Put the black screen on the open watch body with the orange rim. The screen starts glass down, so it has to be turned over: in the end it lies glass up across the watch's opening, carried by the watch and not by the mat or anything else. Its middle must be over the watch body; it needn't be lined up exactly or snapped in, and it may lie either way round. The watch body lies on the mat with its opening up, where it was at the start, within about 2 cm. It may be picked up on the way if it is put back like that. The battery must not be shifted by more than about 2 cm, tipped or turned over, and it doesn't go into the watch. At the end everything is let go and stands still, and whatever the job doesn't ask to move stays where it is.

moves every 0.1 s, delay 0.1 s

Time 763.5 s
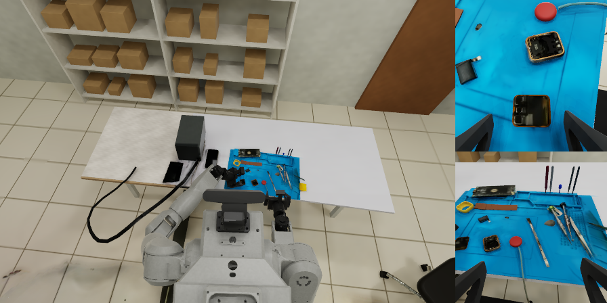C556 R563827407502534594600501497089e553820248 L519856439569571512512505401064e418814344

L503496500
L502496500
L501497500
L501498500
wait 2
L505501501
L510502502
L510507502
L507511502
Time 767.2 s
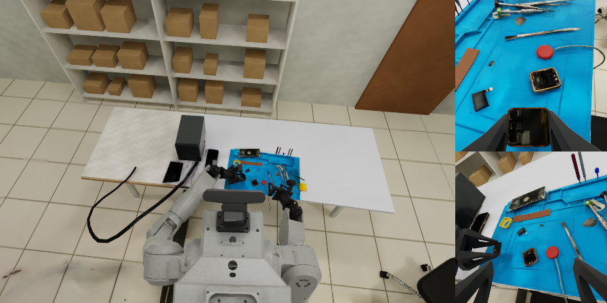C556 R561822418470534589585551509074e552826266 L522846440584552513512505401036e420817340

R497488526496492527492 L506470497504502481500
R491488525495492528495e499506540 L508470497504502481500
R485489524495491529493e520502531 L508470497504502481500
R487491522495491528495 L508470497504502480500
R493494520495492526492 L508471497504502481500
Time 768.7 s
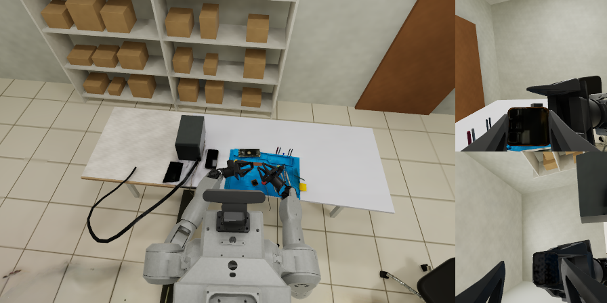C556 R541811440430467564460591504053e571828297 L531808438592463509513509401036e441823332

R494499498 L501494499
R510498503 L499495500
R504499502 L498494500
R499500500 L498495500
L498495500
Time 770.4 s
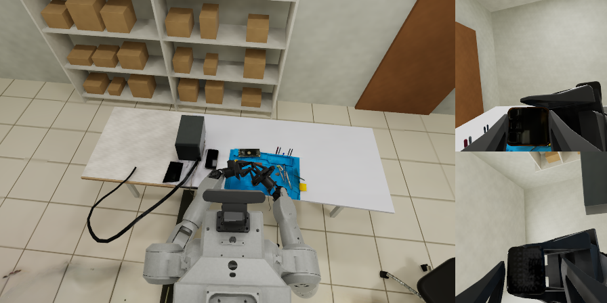C556 R530810438429465562458591503053e577827297 L532807437591460508513509401036e443823332

R502497500e511497501
Re511497501
R498501498
R503499500
R502499500
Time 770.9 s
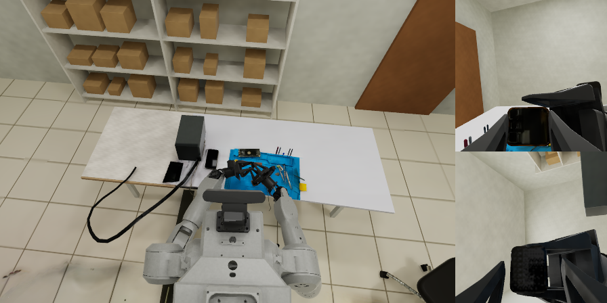C556 R531809438430465562458591503053e581826296 L532807437591460508513509401036e443823332

hold
hold
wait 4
R500500500500500500473
R500500501500500500473
R500500500500500500485
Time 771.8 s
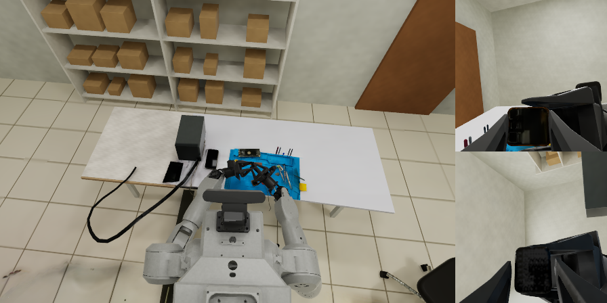C556 R531809438430465562458591504036e581826296 L532807437591460508513509401036e443823332

hold
hold
hold
R500500500500500500506
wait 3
L500500500500500500516
L500500500500500500516
L500500500500500500510
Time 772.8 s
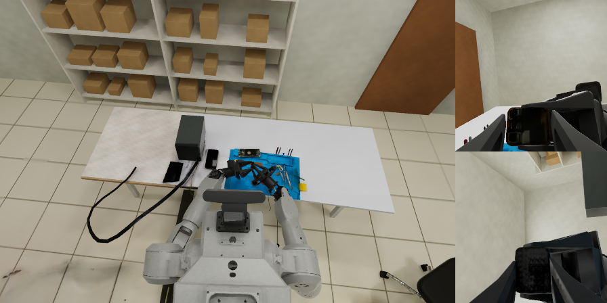C556 R531809438430465563458591504031e581825296 L532807437591460508513509401045e443823332

hold
hold
hold
R503503500501499495500 L495498499500500500512
R506505500502499490500 L489496499500500500512
R510508499504499481500 L480495498500500500518
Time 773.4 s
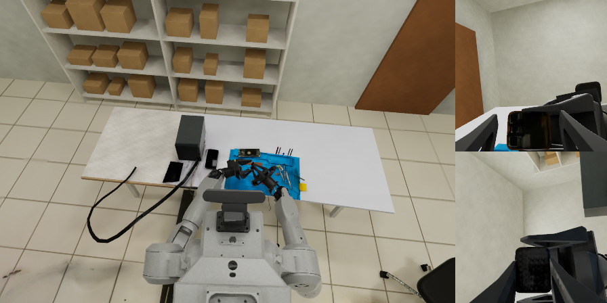C556 R531810438429468562461592504031e583825296 L531806437591459508513510401058e442823331

R511508497506499476500e549481506 L474497497499499500512
R512510495507499473500e557476506 L472499495499499501518
R513514493507498469500e558473505 L473501494499500501513
R515518491508498466500e552473503 L473501494499501501513
R515519491508498467500e546474501 L472501496499500500507
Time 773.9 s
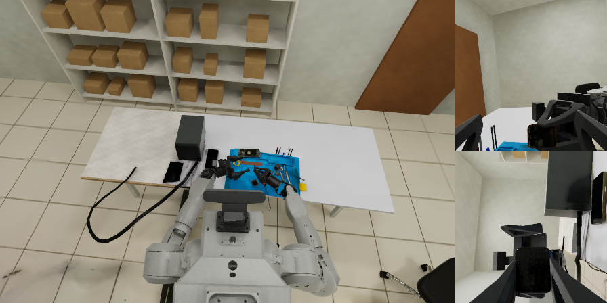C556 R535816436419495559501599511031e601818297 L519803436591459508513510401085e435824329

R513519490508498469500 L478502497
R510520490507499471500 L486504497
R507520490506499472500 L495504497
R505521489506498472500 L499502498
R506523490506498472500
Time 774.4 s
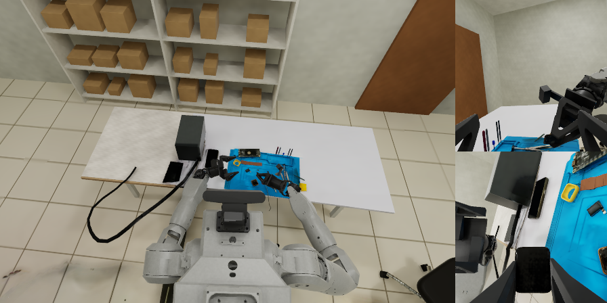C556 R540827431426532559552583521031e617808297 L510803436591459509514510401089e430824327

R507522493507498472500
R506521496507498473500
R504520497507498473500
R503519500507498473500
R501519501507498473500
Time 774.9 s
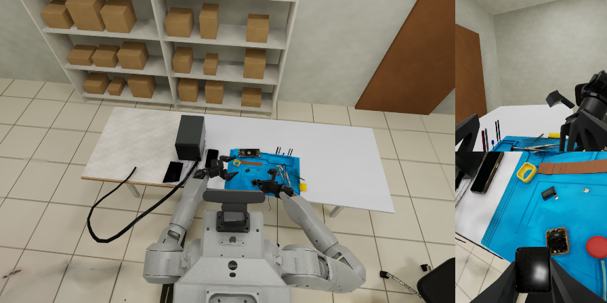C556 R543840427448559561585544529031e622803298 L510803436591459509514509401089e430824327

R500516505506499475500
R498514507506499477500
R496511509504499485500
R494511510502499493500
R498507508501500497500e498500510
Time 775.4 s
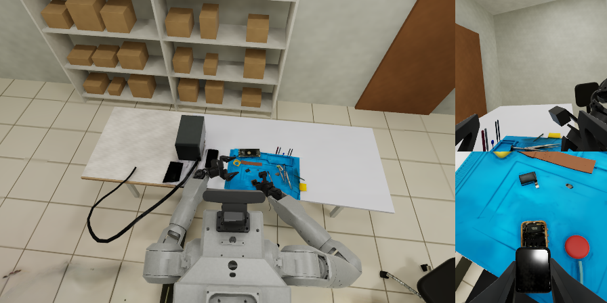C556 R542849428471570565594507533031e620804304 L510803436591459509514509401089e430824327

R500501505e502497506
R501497503
R502497503
R501499501
hold
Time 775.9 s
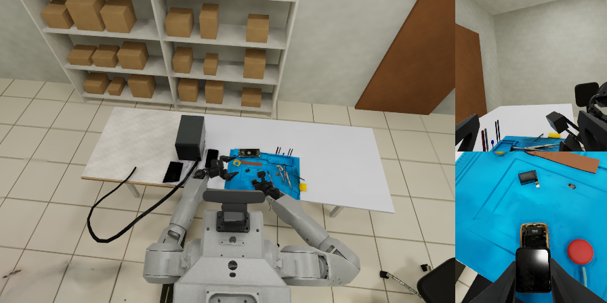C556 R542851430473571565594505534031e620804307 L510803436591459509514509401089e430824327

hold
R498501507
R495503513
R493505518500499500500
R490506518
R492510513500498500500
R495511510e497499512
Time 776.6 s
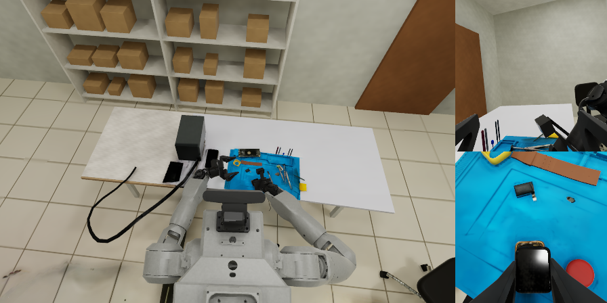C556 R541853436472570565594505534031e617806311 L510803436591459509514509401089e430824327

R497509505e501497509
R499504503
R502501503
R502501501
hold
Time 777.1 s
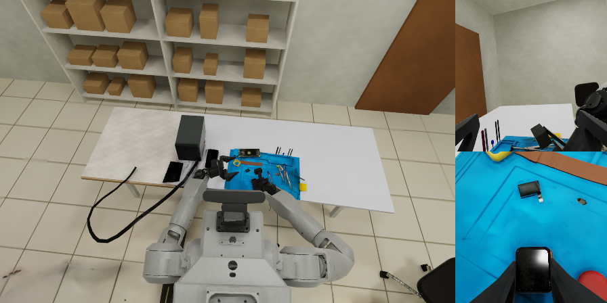C556 R539856438471571565593505535031e616805314 L510803436591459509514509401089e430824327

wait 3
R500503500
R501504500
R501503500500500500514
R499501499500499500508
R499501499
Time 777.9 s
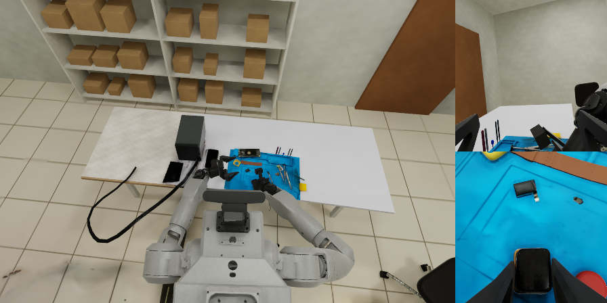C556 R539857438472571565594505535037e616805314 L510803436591459509514509401089e430824327

hold
hold
hold
R500496500500500500512
R500491500500500500512
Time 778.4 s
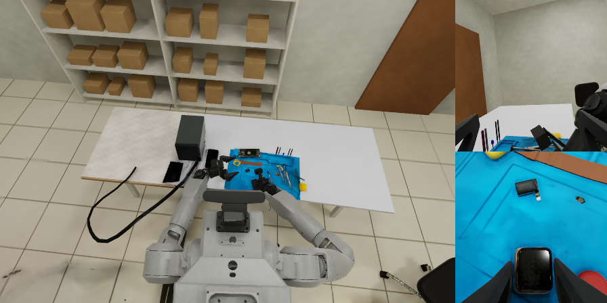C556 R539857438471571565593505535041e617805314 L510803436591459509514509401089e430824327

R501478496500500500517
R503467492500500501511
R507465484500500501510
R510472477500500500505
R506489480e518486491
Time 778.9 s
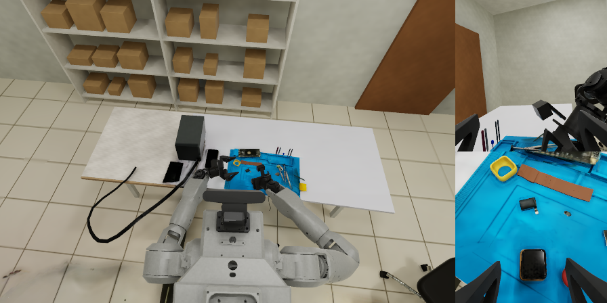C556 R541843436471569566594505535062e621802313 L510803436591459509514509401089e430824327

R501502488e510492498
R501504497
R500497502
R499498501
hold
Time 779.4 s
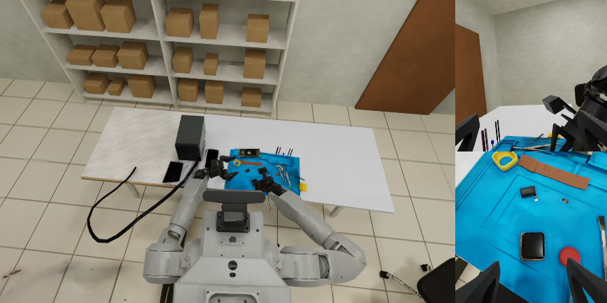C556 R543843431472571565593505536063e625799310 L510803436591459509514509401089e430824327

hold
hold
hold
hold
hold
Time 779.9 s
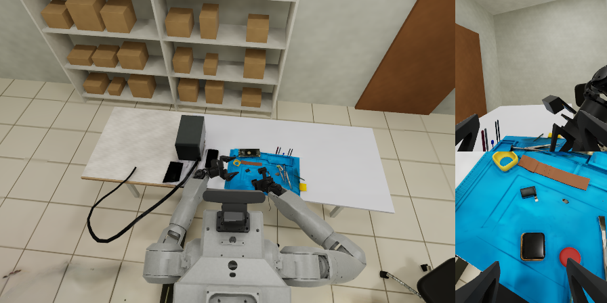C556 R543843431471571565593505536063e625799310 L510803436591459509514509401089e430824327

hold
hold
hold
hold
hold
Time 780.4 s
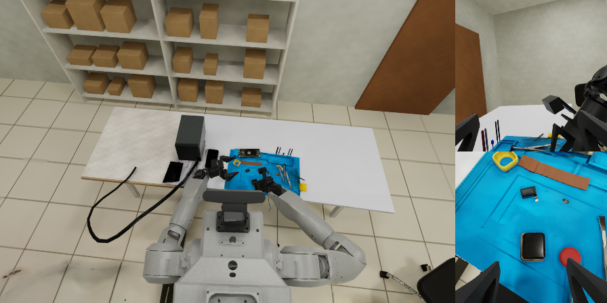C556 R543843431471571565593505536063e625799310 L510803436591459509514509401089e430824327

hold
